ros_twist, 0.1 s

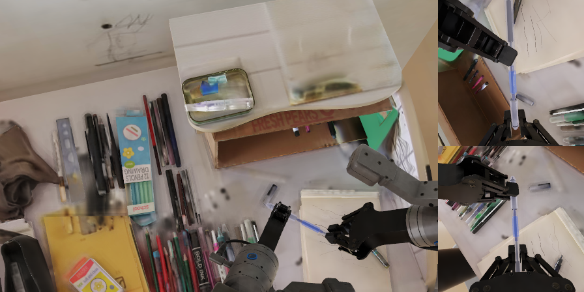R 290 -109 75, 9 66 -75, 81 -49 -33, 7. L 329 -33 73, 61 -36 -70, -59 38 -71, 10. Camera 150 80 905, 34 -3 -94, -8 -100 0

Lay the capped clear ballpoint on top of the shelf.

right_twist: {linear: {x: 0.013, y: 0.020, z: 0.000}, angular: {x: 0.00, y: 0.00, z: 0.00}}
right_gripper: {position: 0.000}
left_twist: {linear: {x: -0.009, y: -0.019, z: -0.001}, angular: {x: 0.00, y: 0.00, z: 0.00}}
left_gripper: {position: 0.000}
